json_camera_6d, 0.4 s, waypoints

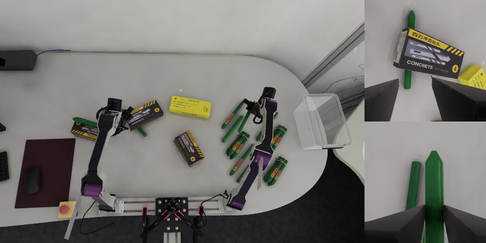R 374 -59 1322, -9 3 100, 82 57 6, 21. L -271 1 1172, 9 0 100, 65 -76 -5, 38. Camera 1301, 5 -33 -94
{"right": {"position": [0.374, -0.059, 1.322], "rotation": [0.566, -0.820, 0.078, 0.819, 0.571, 0.060], "gripper": 0.021}, "left": {"position": [-0.271, 0.001, 1.172], "rotation": [-0.756, -0.651, 0.069, 0.649, -0.759, -0.054], "gripper": 0.038}}

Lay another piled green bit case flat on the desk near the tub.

{"right": {"position": [0.465, -0.061, 1.357], "rotation": [0.608, -0.794, 0.020, 0.789, 0.600, -0.132], "gripper": 0.000}, "left": {"position": [-0.338, 0.000, 1.176], "rotation": [-0.853, -0.521, -0.027, 0.513, -0.848, 0.135], "gripper": 0.039}}
